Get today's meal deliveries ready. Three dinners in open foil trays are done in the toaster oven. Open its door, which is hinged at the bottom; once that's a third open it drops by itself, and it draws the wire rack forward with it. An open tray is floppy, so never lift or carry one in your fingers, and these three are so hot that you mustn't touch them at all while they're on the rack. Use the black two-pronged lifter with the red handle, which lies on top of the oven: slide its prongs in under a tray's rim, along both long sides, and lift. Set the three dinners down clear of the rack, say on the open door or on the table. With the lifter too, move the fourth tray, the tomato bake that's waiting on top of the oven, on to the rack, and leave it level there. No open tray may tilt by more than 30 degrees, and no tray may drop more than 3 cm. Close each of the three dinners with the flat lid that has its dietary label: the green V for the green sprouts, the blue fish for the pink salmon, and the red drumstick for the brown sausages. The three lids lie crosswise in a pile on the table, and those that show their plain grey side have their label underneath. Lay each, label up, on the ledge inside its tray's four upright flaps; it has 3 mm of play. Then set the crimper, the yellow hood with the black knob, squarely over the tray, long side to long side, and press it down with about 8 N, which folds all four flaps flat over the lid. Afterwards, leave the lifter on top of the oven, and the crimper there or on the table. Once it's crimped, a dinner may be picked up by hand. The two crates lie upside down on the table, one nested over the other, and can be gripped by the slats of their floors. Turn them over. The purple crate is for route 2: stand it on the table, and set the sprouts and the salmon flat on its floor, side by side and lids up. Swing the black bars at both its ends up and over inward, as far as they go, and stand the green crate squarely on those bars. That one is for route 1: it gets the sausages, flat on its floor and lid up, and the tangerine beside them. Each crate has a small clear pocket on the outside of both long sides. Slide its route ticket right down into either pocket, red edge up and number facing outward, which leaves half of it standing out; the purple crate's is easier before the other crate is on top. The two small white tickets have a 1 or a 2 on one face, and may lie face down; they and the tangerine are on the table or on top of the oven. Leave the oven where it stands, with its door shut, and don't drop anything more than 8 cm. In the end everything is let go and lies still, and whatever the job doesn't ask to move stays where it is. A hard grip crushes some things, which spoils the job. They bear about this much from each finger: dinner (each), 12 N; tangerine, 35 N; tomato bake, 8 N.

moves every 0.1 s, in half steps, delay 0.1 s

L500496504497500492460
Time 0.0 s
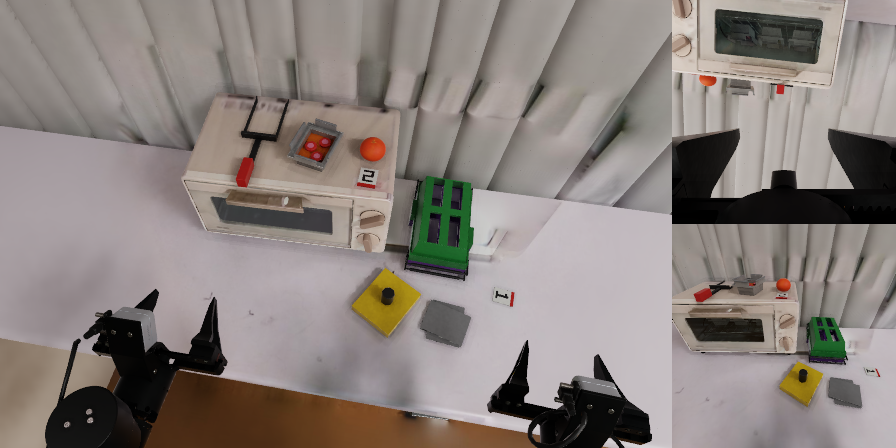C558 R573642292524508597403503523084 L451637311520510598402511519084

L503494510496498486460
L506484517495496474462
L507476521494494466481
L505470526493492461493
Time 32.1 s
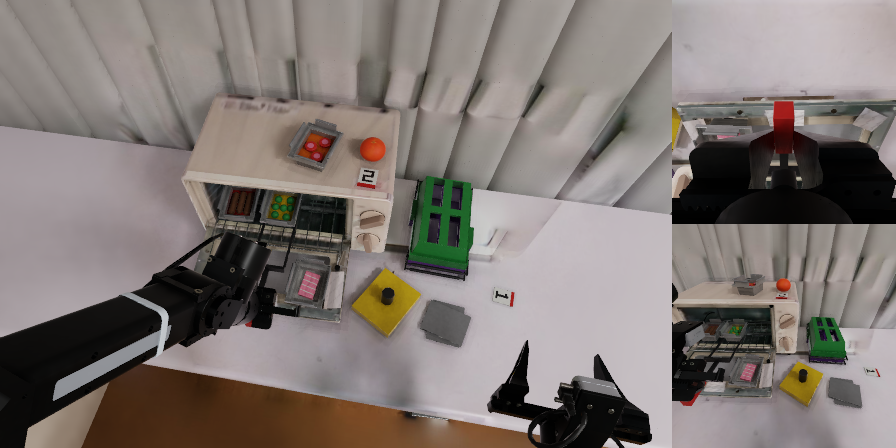C558 R573642292524508597403503523084 L468674322506593537401500516016

L509502555
L508504553
L509504555
L508502551500500500490
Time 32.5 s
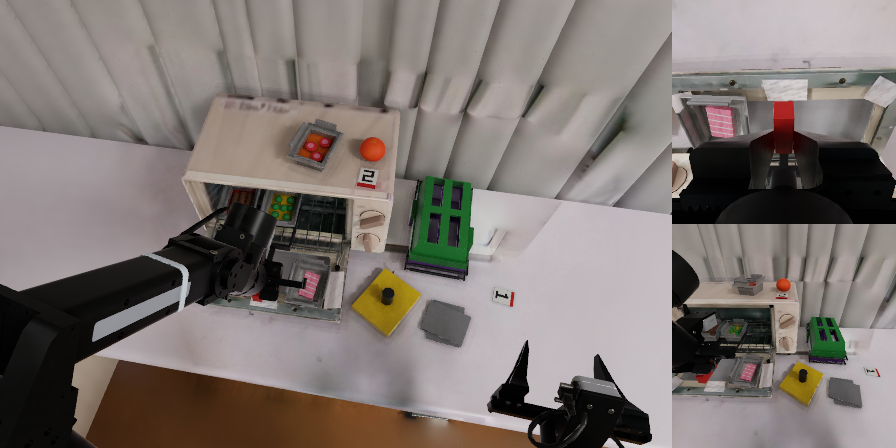C558 R573642292524508597403503523084 L470674333507593537401500517016

L505502546
L503486526502498500490
L501470506506498499490
L497462478508498499490
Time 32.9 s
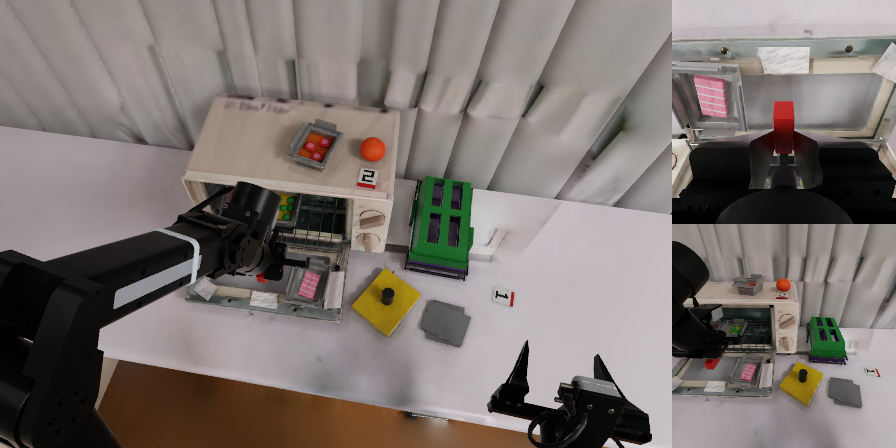C558 R573642292524508597403503523084 L470673340507592538401500516016

L495464456508500499490
L491480441
L490492433
L491498443
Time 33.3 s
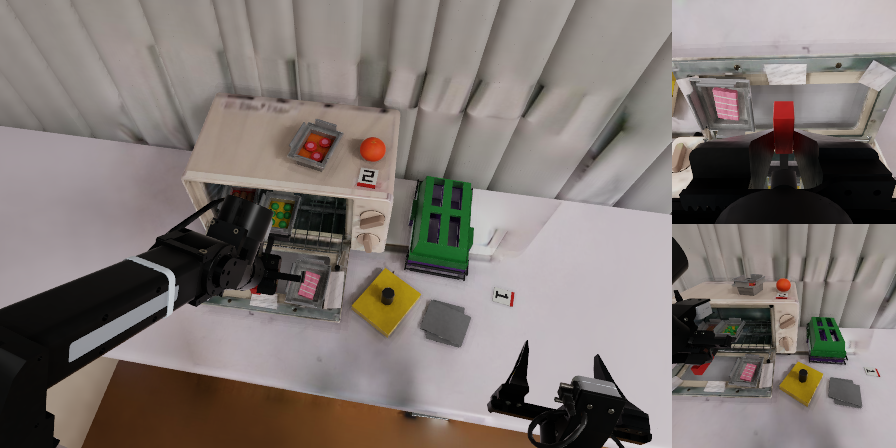C558 R573642292524508597403503523084 L469668331508591540401501517016

L491496445
L489496441
L492496447
L484502448
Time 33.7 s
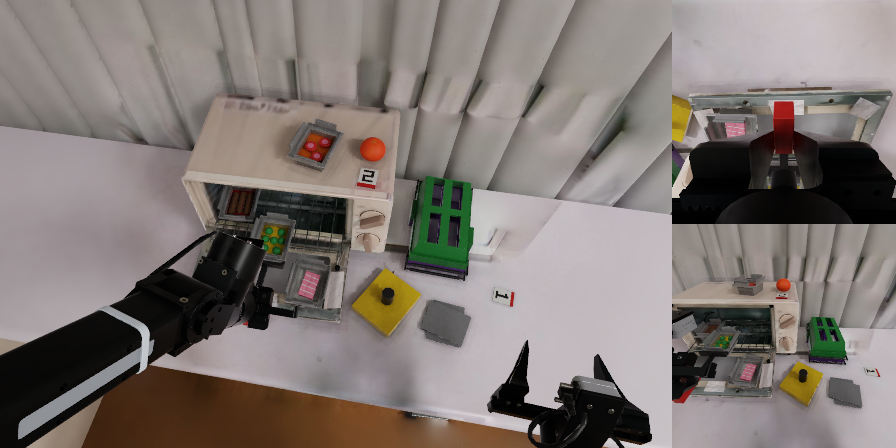C558 R573642292524508597403503523084 L467668318508591540402501517016

L475506447504500502490
L474508451
L485518474
L493528493
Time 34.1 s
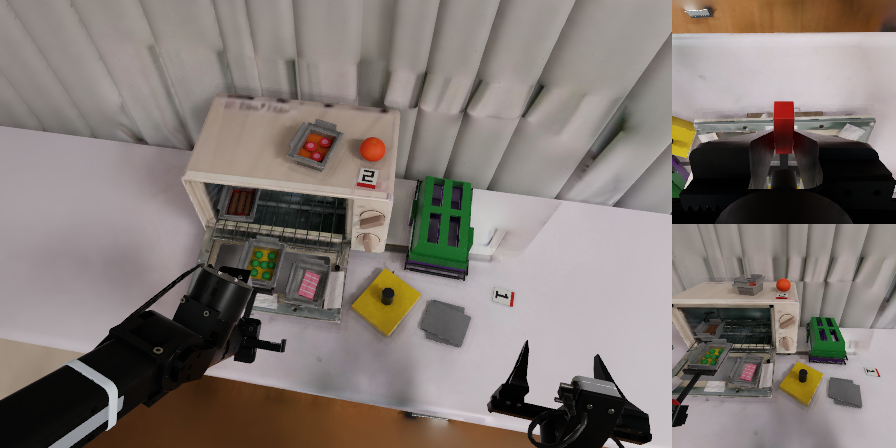C558 R573642292524508597403503523084 L463670307508591541402500518016

L496528502
L499516508506500499490
L501512510506500499490
L501510510506500499490
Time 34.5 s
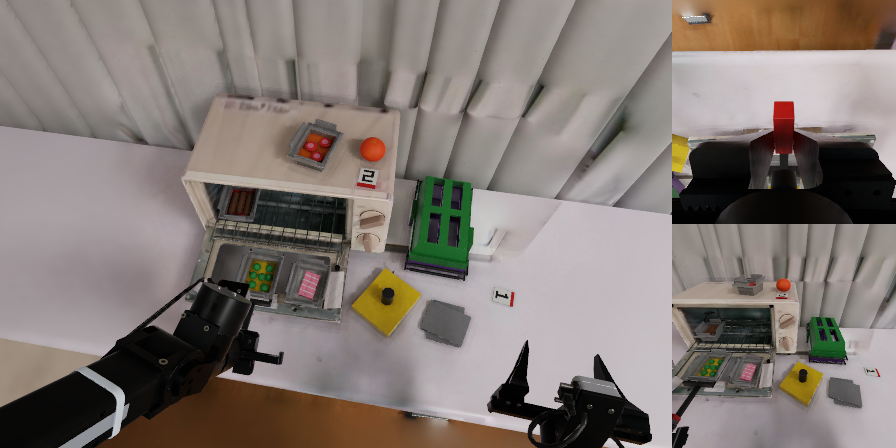C558 R573642292524508597403503523084 L462675305507591540402500518016

L501510510
L501510510
L501510510
L501510510
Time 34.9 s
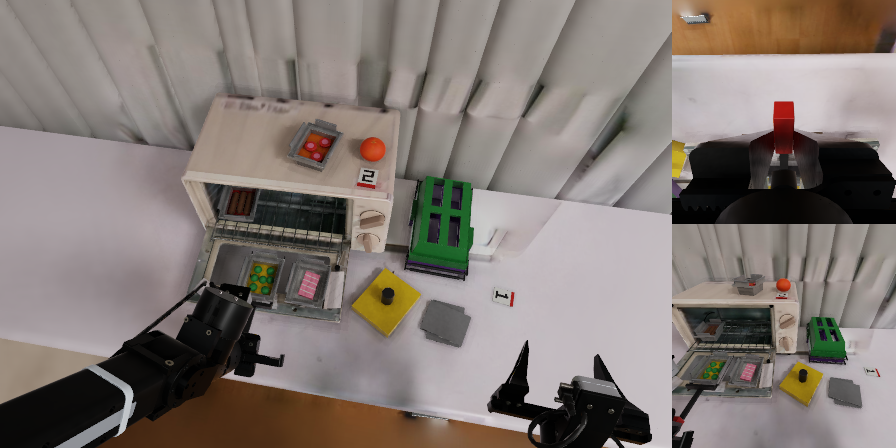C558 R573642292524508597403503523084 L462679305507591540402500518016

L503506510
L503500510
L503496508
L501494508
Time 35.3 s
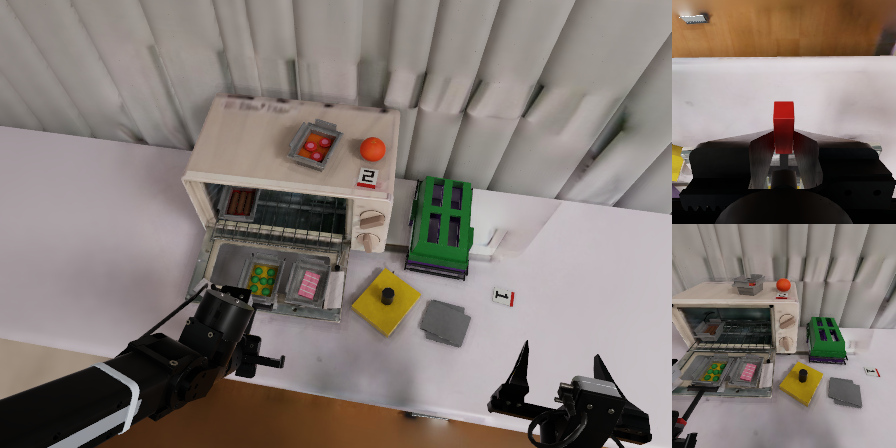C558 R573642292524508597403503523084 L462680306507591541402500518016

L501496508
L501496508
L501496506
L500498504
hold
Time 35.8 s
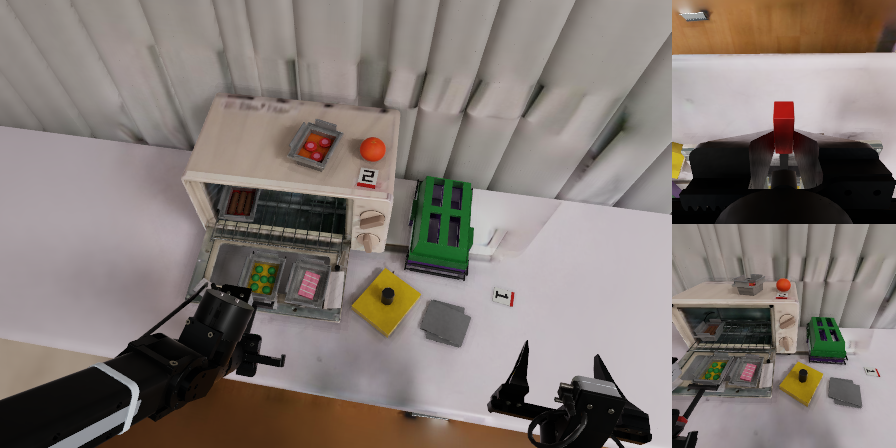C558 R573642292524508597403503523084 L462680306507591542402500518016

hold
hold
hold
L500506500
L500514498502502498490
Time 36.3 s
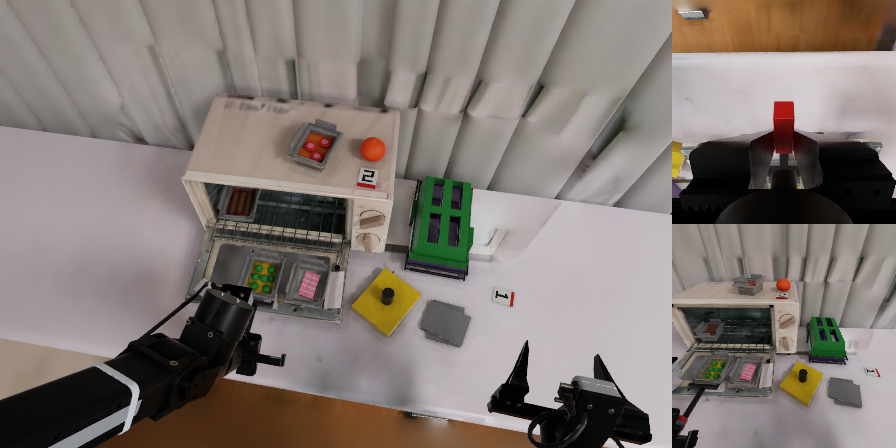C558 R573642292524508597403503523084 L463680307507590542402500518016

L500518498
L502518500500500500490
L502514502496500500490
L500512500492500501490
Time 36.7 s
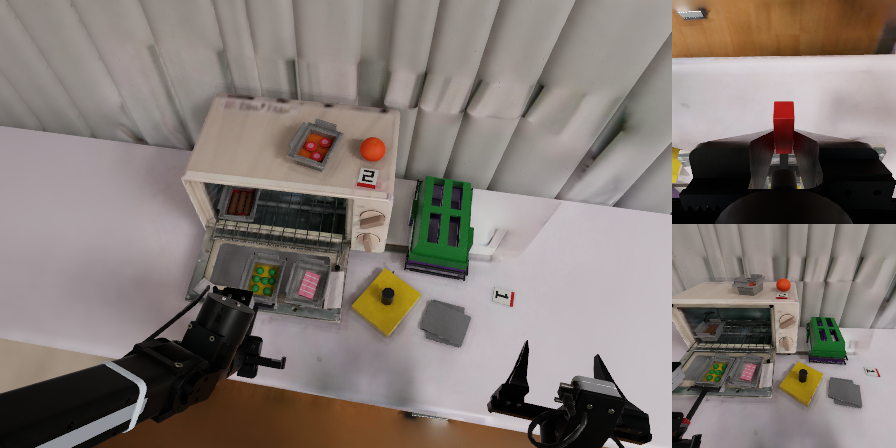C558 R573642292524508597403503523084 L463683307507590542402500518016

L494510485492498501490
L490508467492498501490
L486508447492498501490
L484508437494496501490
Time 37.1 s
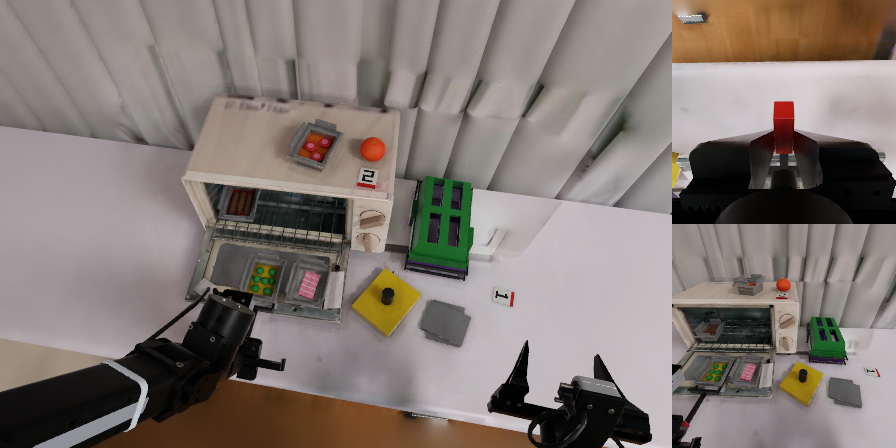C558 R573642292524508597403503523084 L462683305507591541402499518016

L484508435494496501490
L485506439494498503490
L485506445
L486508447
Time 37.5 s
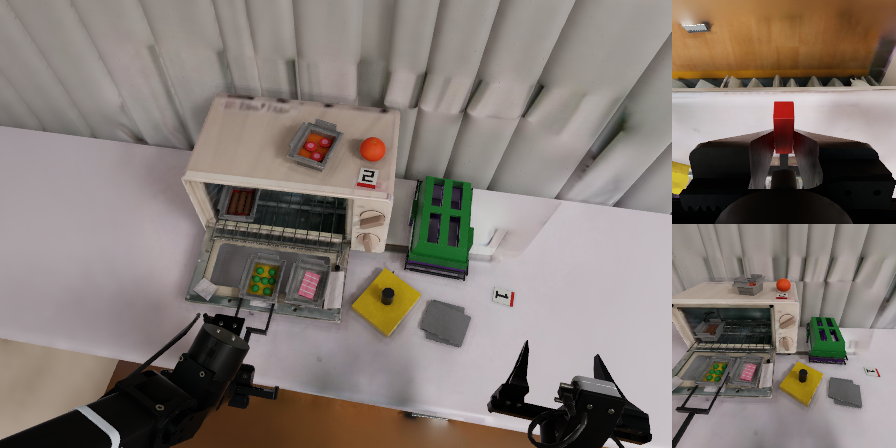C558 R573642292524508597403503523084 L460683295507591541402500518016

L486506453
L487506459
L488506463
L488506463
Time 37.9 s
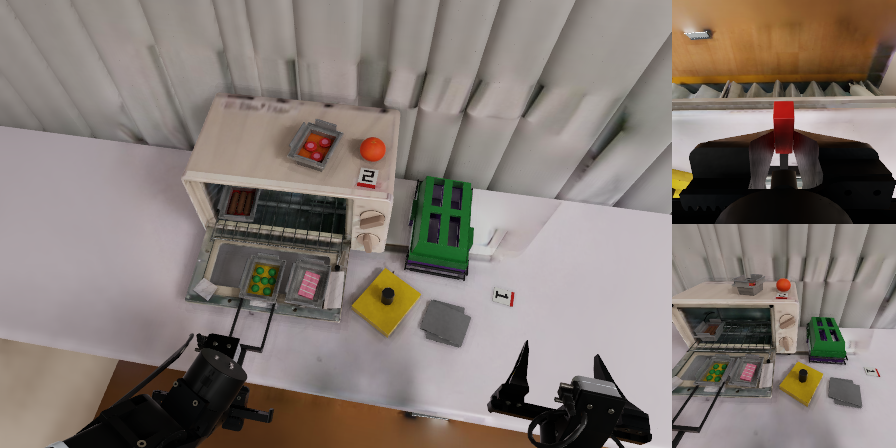C558 R573642292524508597403503523084 L459683288507591541402500518016

L490504463496498500490
L490504463
L490484471
L489466479
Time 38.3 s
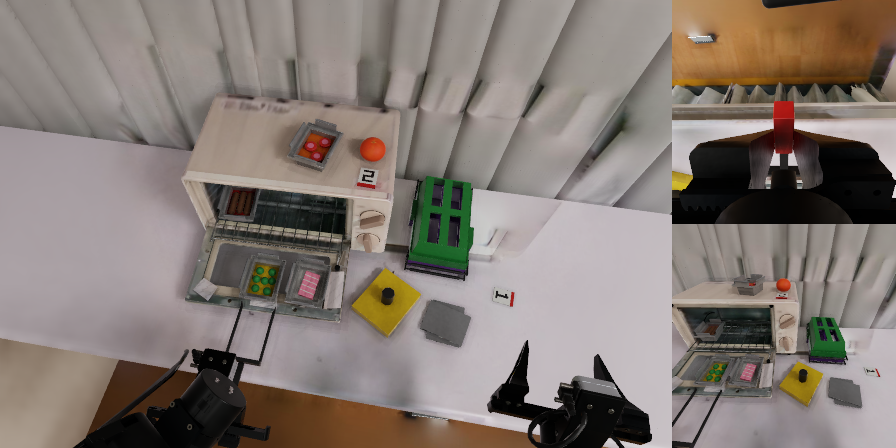C558 R573642292524508597403503523084 L459683282508591541402501519016

L489440491
L483428496497496504490
L481456524495496505490
L480490549493496505490
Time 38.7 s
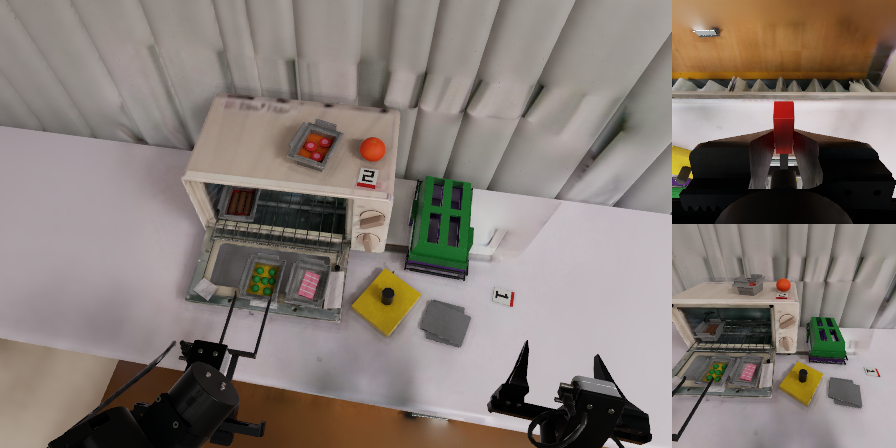C558 R573642292524508597403503523084 L457670284507591541401501515016

L489504564494500503490
L497502573
L493504573500502498490
L492504571500500498490
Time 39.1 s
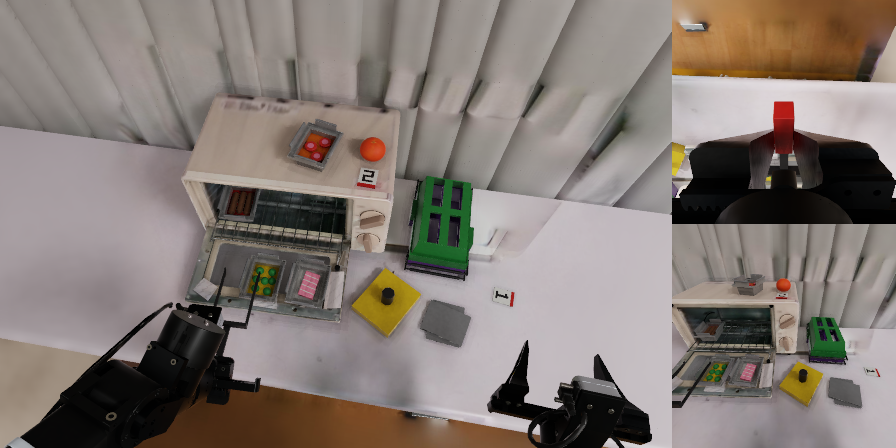C558 R573642292524508597403503523084 L455671296504592539401499512016

L490506568
L489506560
L492506547498502498490
L494506537
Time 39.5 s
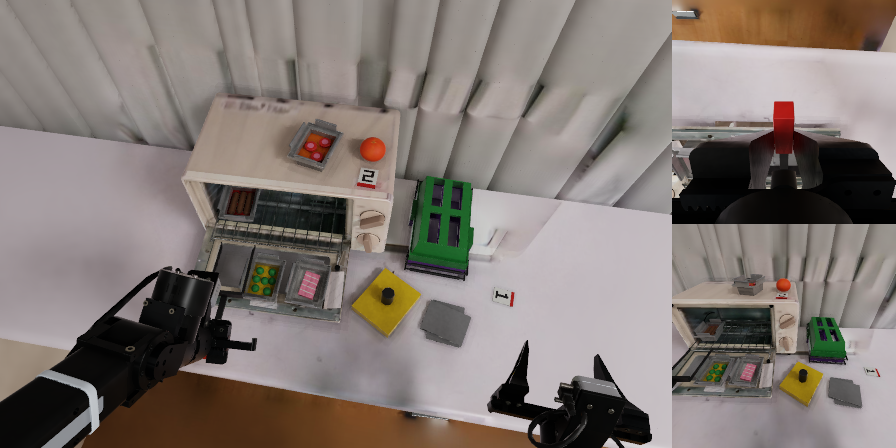C558 R573642292524508597403503523084 L452672308503592539401499511016

L497506527498500498490
L496504519
L496504515
L497504512
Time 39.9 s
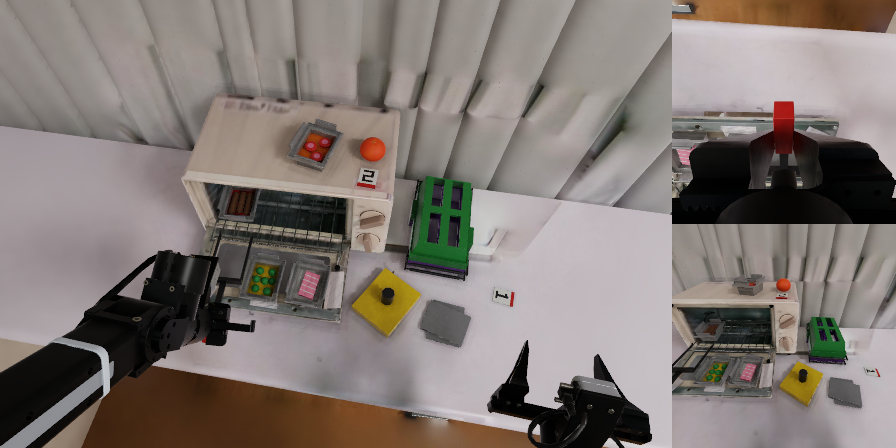C558 R573642292524508597403503523084 L450672314503592538401499510016

L499504510
L499504510
L499506510498500496490
L499504508
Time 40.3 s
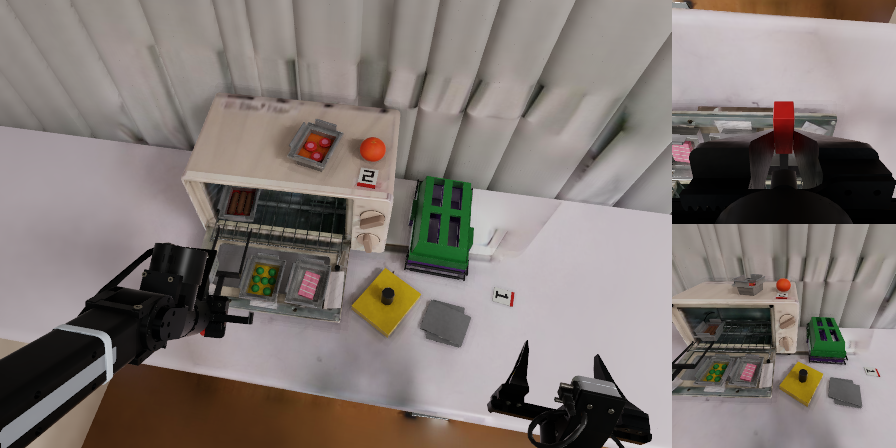C558 R573642292524508597403503523084 L450673317503592538400499510016

L500504504
L502504498
L503504496
L503502496
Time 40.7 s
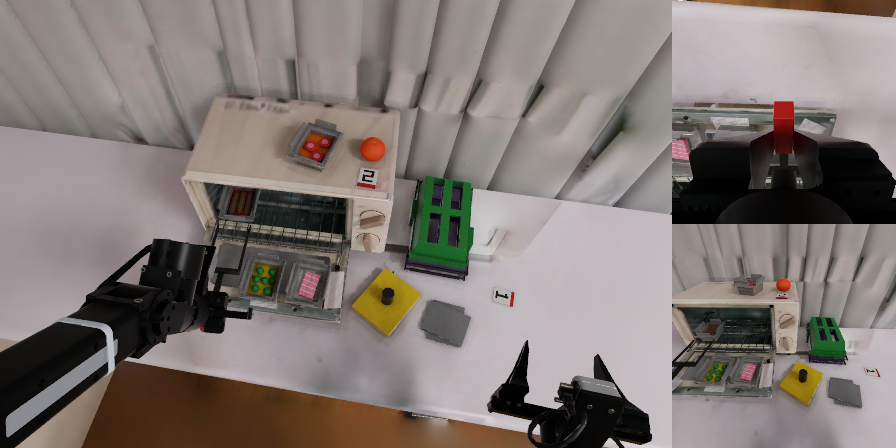C558 R573642292524508597403503523084 L449673319503592539400499510016

L503504496
L503504494
L501502494
L502502496
L500502496
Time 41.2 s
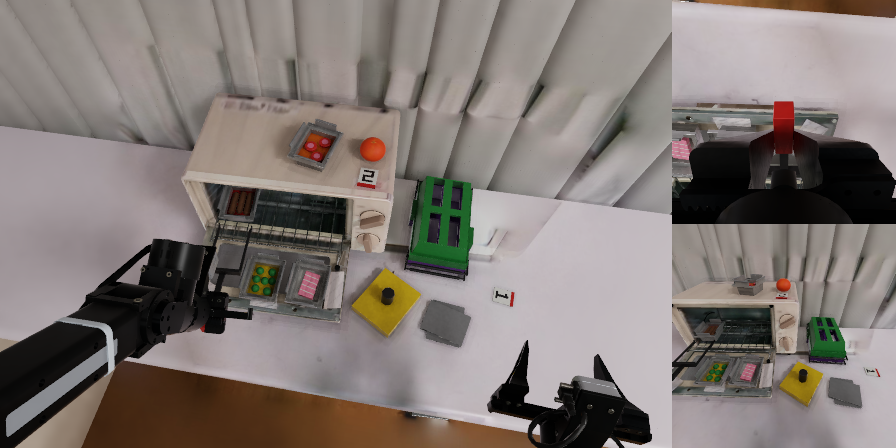C558 R573642292524508597403503523084 L450673318504592538400500510016

hold
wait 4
L502500518
L504500534
L506500550
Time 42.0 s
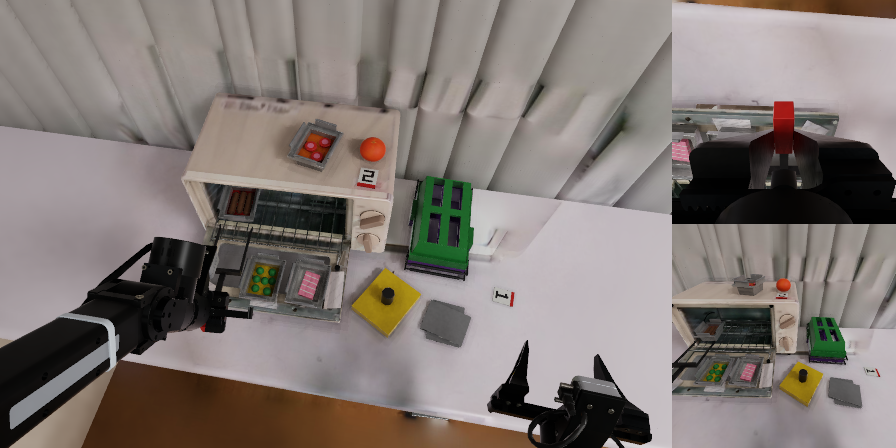C558 R573642292524508597403503523084 L450674320504593537400500510016

L507500558
L507502560
L507502560
L505502560
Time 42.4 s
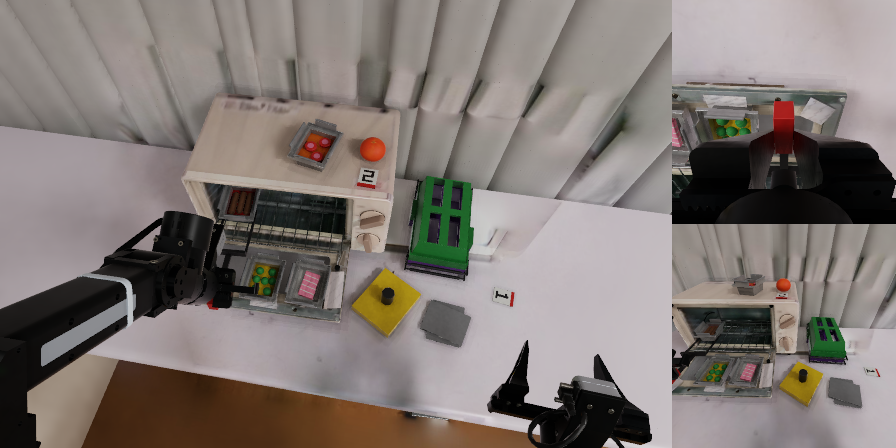C558 R573642292524508597403503523084 L451674330504593537400500510016

L505502560
L506502554
L506502548
L503484526502500500490
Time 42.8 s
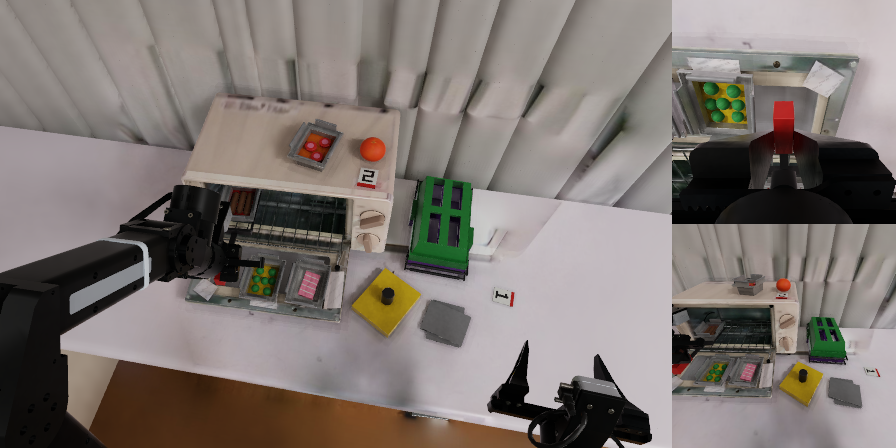C558 R573642292524508597403503523084 L452674341504593538400500510016

L501468506506500499490
L497464476506500499490
L493466457506500499490
L491480439
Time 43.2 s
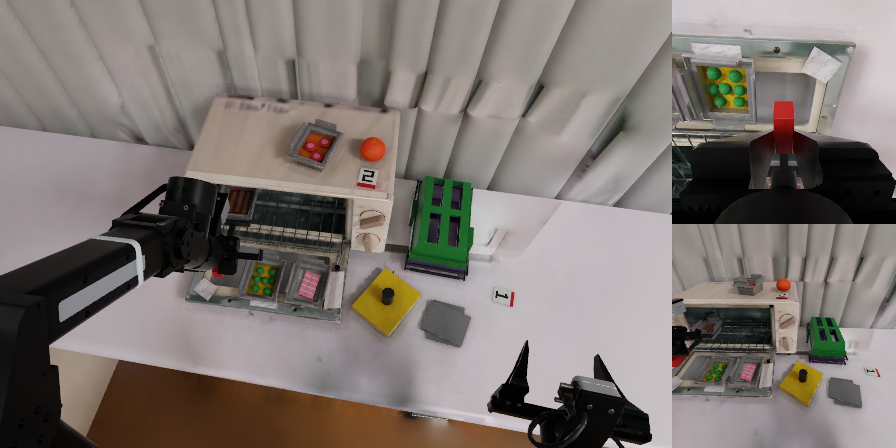C558 R573642292524508597403503523084 L452669340505591540400501510016

L492492434
L493500442
L493498444
L493496438
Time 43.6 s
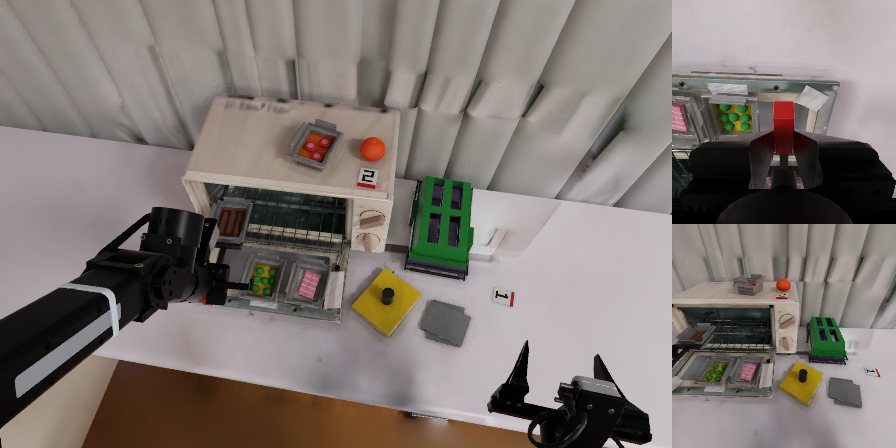C558 R573642292524508597403503523084 L450668327505591540401501510016

L493496444
L482502448502504500490
L472508449504506502490
L470508453504508502490
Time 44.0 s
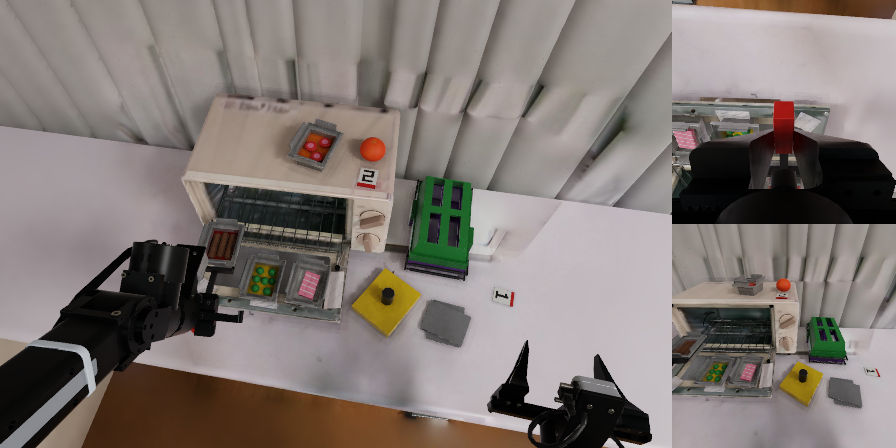C558 R573642292524508597403503523084 L447668315505591541401501511016

L483518474504508500490
L493528493504506500490
L498528502
L499516508506502499490
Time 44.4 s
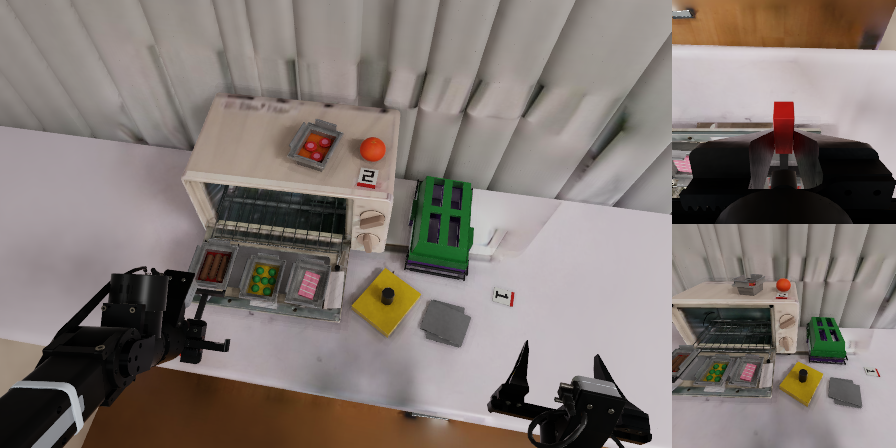C558 R573642292524508597403503523084 L443673308506591540401500514016

L499512510506502499490
L501512510
L501510510
L501508512
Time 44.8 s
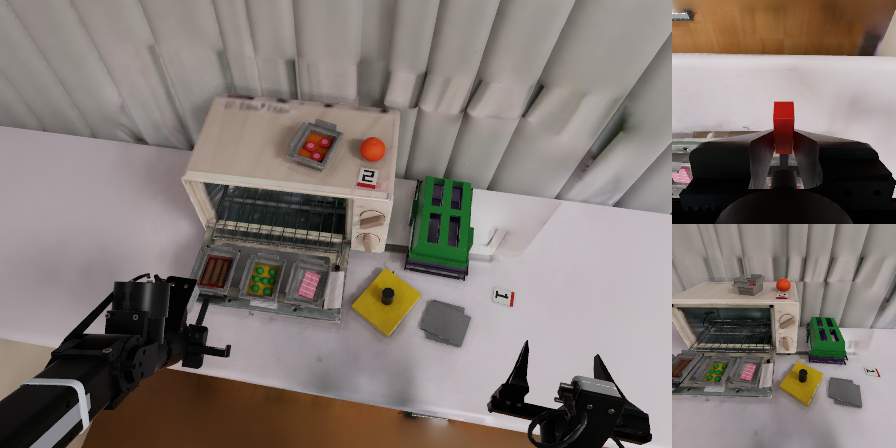C558 R573642292524508597403503523084 L443677308506591541401500515016

L501510510
L503510510
L503506510
L503498512
